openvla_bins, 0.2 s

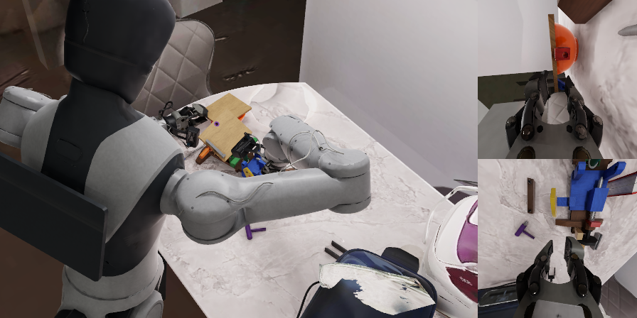R 90 59 1706, -12 47 87, 60 -66 44, 23. L -119 -149 2008, 86 -29 42, -9 72 69, 28. Camera 1398, 0 -69 -72

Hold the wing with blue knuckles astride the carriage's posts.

128 128 128 128 128 128 51 128 127 127 127 128 128 0
